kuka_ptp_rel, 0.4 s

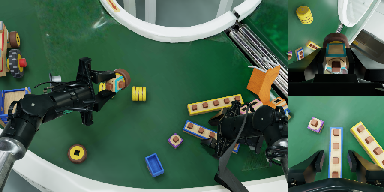R joints 15 119 -83 37 52 96, 402 -79 24, 11 49 -86, 98 -20 1, 52. L joints 0 88 -60 -68 37 -32, 418 182 192, 69 -55 -48, 62 9 78, 31. Camera 10 22 1019, 42 9 -90, 20 -98 0

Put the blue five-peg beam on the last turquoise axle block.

R: PTP_REL {A1 -0.07, A2 -0.07, A3 0.45, A4 0.47, A5 -0.61, A6 -0.36}
R: GRIP(47.8)
L: GRIP(0.0)
